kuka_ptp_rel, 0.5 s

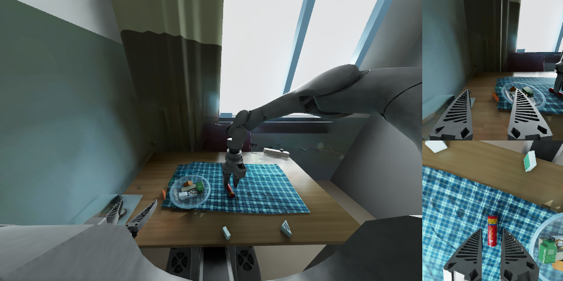R joints 23 -20 -134 -80 -16 47 39, 240 -102 46, 0 0 -100, -26 97 0, 51. L joints 165 -6 -14 -148 -11 -8 -13, 58 291 165, 97 0 -24, 0 -100 0, 118. Base. Camera -243 25 586, 89 -3 -45, -3 -100 1

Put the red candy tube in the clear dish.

R: PTP_REL {A1 -2.96, A2 0.98, A3 0.10, A4 1.93, A5 -2.57, A6 0.08, A7 -1.93}
R: GRIP(54.2)
